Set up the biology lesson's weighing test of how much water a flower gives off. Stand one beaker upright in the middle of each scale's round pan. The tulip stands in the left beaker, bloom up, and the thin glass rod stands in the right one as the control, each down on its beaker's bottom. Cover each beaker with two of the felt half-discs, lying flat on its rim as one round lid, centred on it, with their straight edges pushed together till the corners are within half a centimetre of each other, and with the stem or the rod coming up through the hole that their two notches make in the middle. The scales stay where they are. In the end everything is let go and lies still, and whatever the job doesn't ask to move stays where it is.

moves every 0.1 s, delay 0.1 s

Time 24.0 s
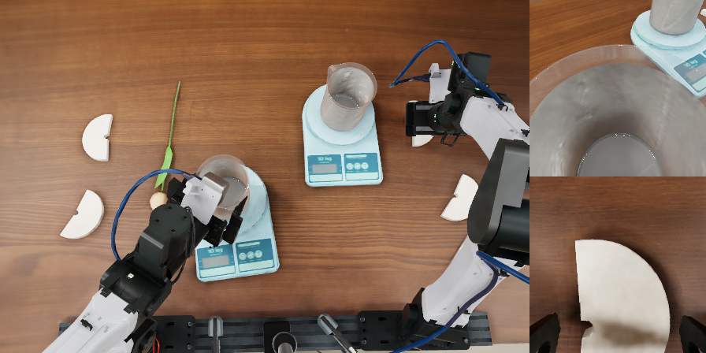C573 R591723354503594534600495505074 L484696302549543576585495448089

L501499501499500500514
L500501500499500500505
hold
hold
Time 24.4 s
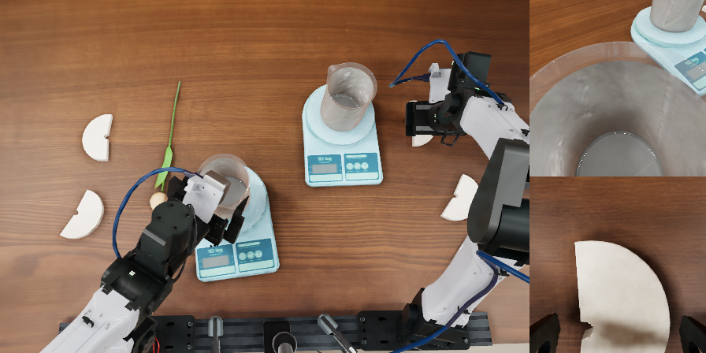C573 R591723354503594534600495505074 L484697302548545575585495448092

hold
hold
R500500500500501500460 L496496495503500499500
R500500500500501500460 L493493489504500498500
R500500499500501500460 L487489480507500496500
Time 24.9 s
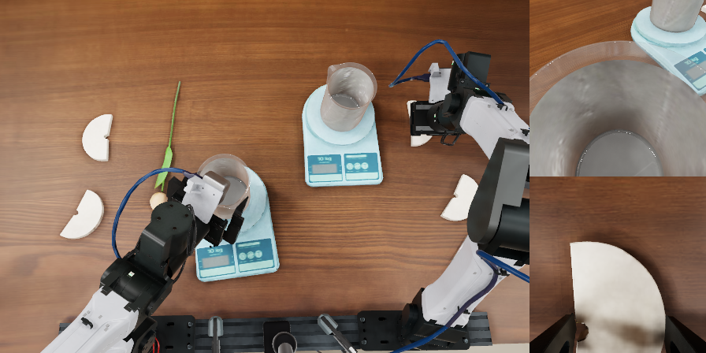C573 R591723354502594534600495506055 L483693301549541577585495448092

R501500499500501500460 L483494473507500496500
R501491499502501499460 L483498474505500497500
R501483499504501499490 L486499478503500498500
R501469499506495498490 L488501481
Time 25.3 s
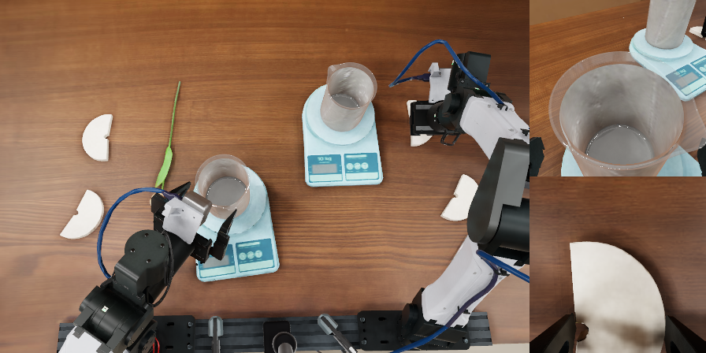C573 R591722354503594534600495506055 L478690292551535579585495447092

R500456499508489496490 L489500482
R499452496507473494490 L486496483501501505500
R496456496504459493490 L483490484502501509500
R494466495503447494490 L470482490503498518500
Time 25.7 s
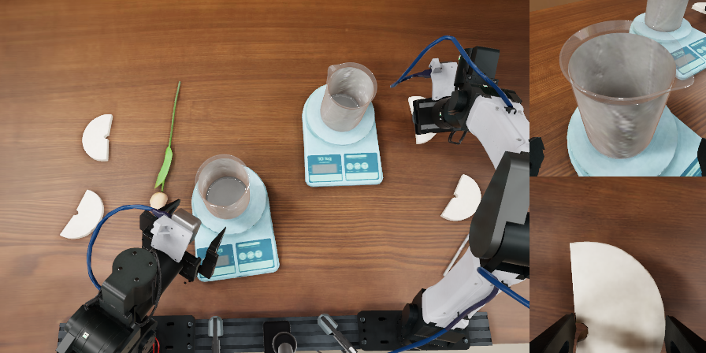C573 R589714352499594535597492525055 L474692286549541577585497447092

R492471495504441496490 L456481495503495526500
R493485498505438498490 L447485501501491530495
R494499502505437500490 L446491504499490531495
R500518506503442500490 L447498505495489529494
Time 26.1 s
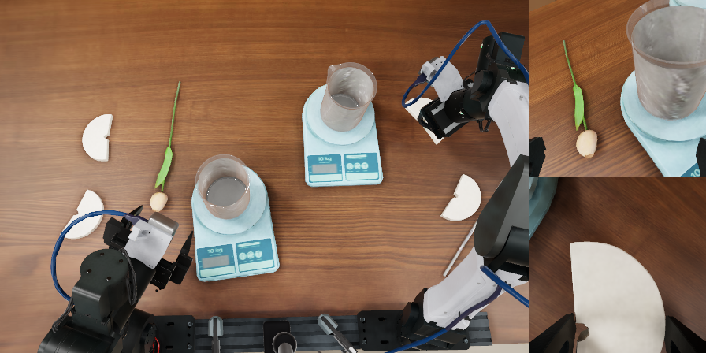C573 R585709351480594527563491577055 L453686284520556581590521463087

R505527508502446500490 L446501505492488527500
R505528507501462501490 L445503503489488524500
R503527505500476502490 L443506502487487521500
R500519501500487503490 L443510499484489517500
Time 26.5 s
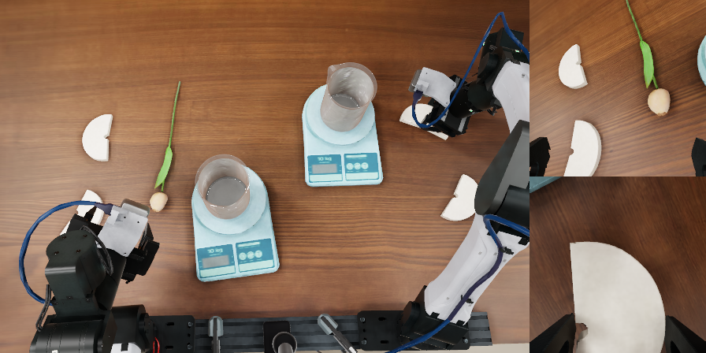C573 R585719352472594517532493594055 L437687284493567574590536477085

R499512499499493503490 L444513498483490513500
R499504499500497503490 L448518498483495507500
L452524498482498502500
R499498499 L468531504483506495500
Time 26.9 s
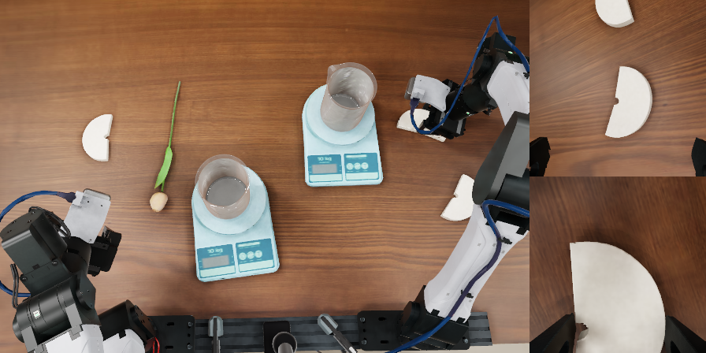C573 R585722352470594514527494596055 L418693282477581554591538483085

R500498499 L482534510485511490500
R500498499500500503518 L496529514490512489500
R500498499500500502518 L503522515493510490500
R500499499500500501515 L503508511498507495500
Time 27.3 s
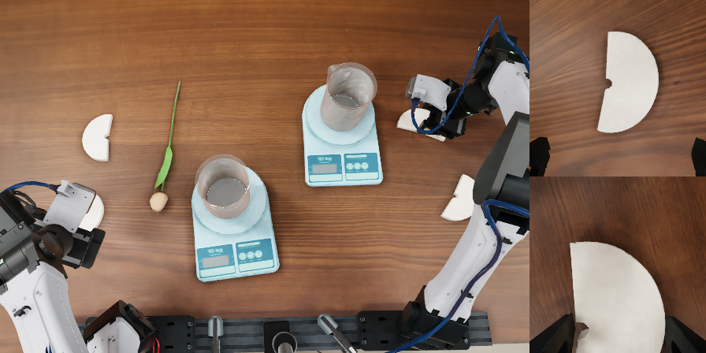C573 R585722352469594515527494596071 L413705284492592539593521471085

R499501498 L501501508501505498500
R499501498 L501497507503504500500
R500501498 L501497506503503500500
R500501498 L501497506503503500500
